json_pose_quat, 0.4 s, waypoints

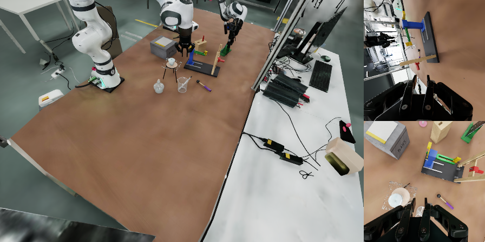R 435 -190 216, -2 18 -98, 91 41 5, 30. L 649 210 169, 5 -88 -48, 16 48 -87, 33. Camera 860 -1147 876, -22 54 -81, 89 46 7
{"right": {"position": [0.435, -0.190, 0.216], "rotation": [0.057, -0.540, -0.837, -0.068], "gripper": 0.030}, "left": {"position": [0.649, 0.210, 0.169], "rotation": [0.060, 0.055, 0.857, -0.508], "gripper": 0.033}}

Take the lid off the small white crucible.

{"right": {"position": [0.359, -0.231, 0.223], "rotation": [0.002, -0.488, -0.873, -0.003]}, "left": {"position": [0.607, 0.266, 0.170], "rotation": [0.090, 0.152, 0.886, -0.429], "gripper": 0.034}}
